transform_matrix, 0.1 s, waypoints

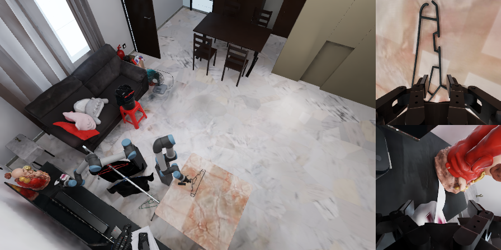R 763 -794 721, 26 -84 -48, -25 -54 80, 85. L 59 668 818, -17 46 -87, 22 -84 -49, 30. Camera 608 923 3115, -47 -23 -85, -44 90 0
right matrix: 0.933 -0.251 0.257 0.763 0.086 -0.538 -0.839 -0.794 0.349 0.805 -0.480 0.721; gripper: 0.085
left matrix: 0.960 0.224 -0.168 0.059 0.278 -0.842 0.462 0.668 -0.038 -0.490 -0.871 0.818; gripper: 0.030

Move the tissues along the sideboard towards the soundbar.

right matrix: 0.917 -0.233 0.322 0.762 0.115 -0.620 -0.776 -0.809 0.381 0.749 -0.542 0.728
left matrix: 0.960 0.225 -0.168 0.060 0.278 -0.843 0.461 0.668 -0.038 -0.490 -0.871 0.819
